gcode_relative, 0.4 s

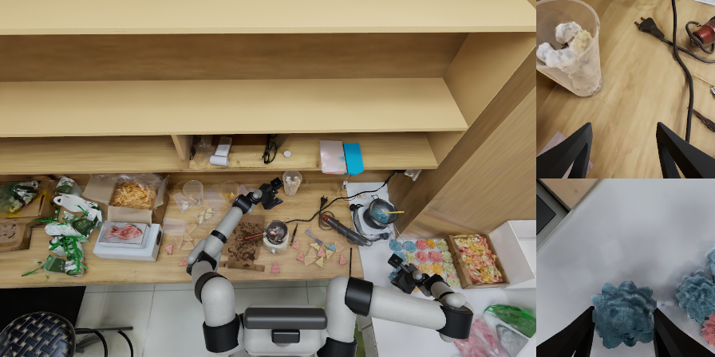R 240 -496 71, 24 24 -94, 71 -70 0, 44. L 588 -15 130, 32 -69 -64, -91 -42 -1, 50. Camera -114 45 1346, 55 -1 -83, 0 -100 1

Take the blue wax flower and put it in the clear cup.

T1 G91 G1 X0.3 Y-0.4 Z23.5 A0.0 B0.0 C0.0 S38.0
T2 G91 G1 X0.0 Y0.0 Z0.0 A0.0 B0.0 C0.0 S49.3
